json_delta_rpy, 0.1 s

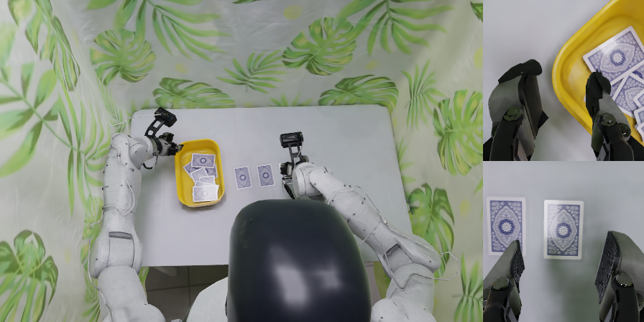R 518 -130 108, 56 9 -82, 14 -99 -1, 64. L 608 273 102, 45 -42 -79, -56 -82 12, 35. Camera 55 43 1251, 39 0 -92, -2 -100 -1

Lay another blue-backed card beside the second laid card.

{"right": {"position": {"x": -0.5, "y": 0.0, "z": 6.8}, "rotation": {"roll": 0.1, "pitch": -1.1, "yaw": 0.0}, "grip": 0.53}, "left": {"position": {"x": -2.8, "y": 1.3, "z": 7.9}, "grip": 0.30}}
